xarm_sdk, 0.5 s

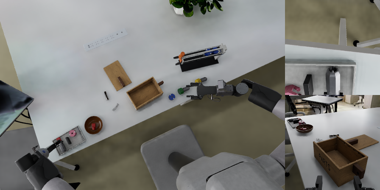R 392 -154 164, 42 89 -17, 91 -42 0, 48. L 441 630 68, 29 -6 -96, -11 99 -10, 35. Camera 283 172 1120, 20 -9 -98, -41 -91 0
right.set_servo_cartesian([391.8, -153.9, 164.0, -178.4, -80.0, 63.4])
right.set_gripper_position(583)
left.set_servo_cartesian([440.6, 629.8, 68.4, -174.2, 16.0, -172.0])
left.set_gripper_position(422)

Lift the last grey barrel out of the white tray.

right.set_servo_cartesian([391.9, -153.9, 164.2, -178.2, -80.0, 63.1])
right.set_gripper_position(606)
left.set_servo_cartesian([426.6, 625.7, 38.1, -174.1, 15.9, -172.0])
left.set_gripper_position(409)
